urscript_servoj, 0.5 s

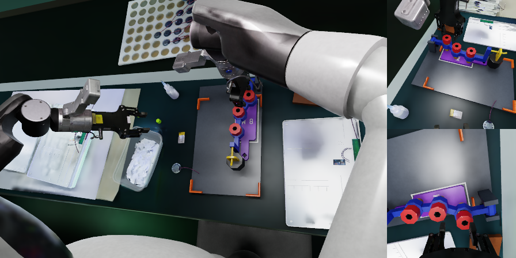R joints 94 19 -107 -76 40 64 54, 457 -59 114, 0 -1 -100, 98 -21 0, 40. L joints -63 82 79 -111 -48 22 -43, 368 208 152, 23 -63 -74, -94 -33 0, 40. Camera 145 -199 773, 29 36 -89, 11 -93 -34
servoj([1.6482, 0.3243, -1.8688, -1.3181, 0.6998, 1.1238, 0.9453]) # right
rq_move(108) # right
servoj([-1.1020, 1.4368, 1.3867, -1.9429, -0.8449, 0.3882, -0.7540]) # left
rq_move(108) # left

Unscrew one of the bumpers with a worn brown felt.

servoj([1.8117, 0.2708, -2.0698, -1.4087, 1.8910, 1.1782, -0.0157]) # right
rq_move(110) # right
